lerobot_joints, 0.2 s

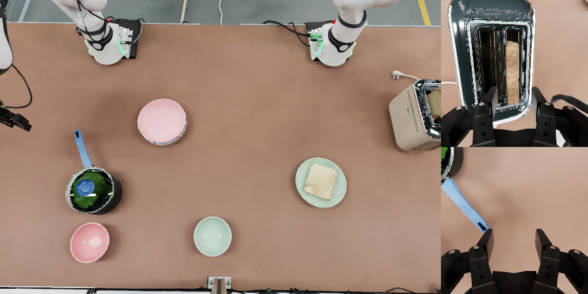R joints -21 -6 7 -128 1 122 -2, 492 -649 266, 0 0 -100, -22 -98 0, 55. L joints 7 -4 40 -125 -12 106 51, 346 825 261, 0 -35 -94, 0 -94 35, 46. Camera 834 9 1055, -33 0 -94, -1 100 0
{"right_j1.pos": -21.3, "right_j2.pos": -5.6, "right_j3.pos": 7.2, "right_j4.pos": -127.9, "right_j5.pos": 0.6, "right_j6.pos": 122.0, "right_j7.pos": -1.8, "right_grip.pos": 63, "left_j1.pos": 6.6, "left_j2.pos": -3.9, "left_j3.pos": 39.6, "left_j4.pos": -124.6, "left_j5.pos": -11.6, "left_j6.pos": 106.5, "left_j7.pos": 50.6, "left_grip.pos": 53}

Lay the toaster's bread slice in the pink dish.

{"right_j1.pos": -21.4, "right_j2.pos": -6.6, "right_j3.pos": 7.1, "right_j4.pos": -128.1, "right_j5.pos": 1.2, "right_j6.pos": 121.1, "right_j7.pos": -0.9, "right_grip.pos": 63, "left_j1.pos": 6.6, "left_j2.pos": -1.1, "left_j3.pos": 39.9, "left_j4.pos": -121.7, "left_j5.pos": -13.6, "left_j6.pos": 104.6, "left_j7.pos": 52.0, "left_grip.pos": 53}
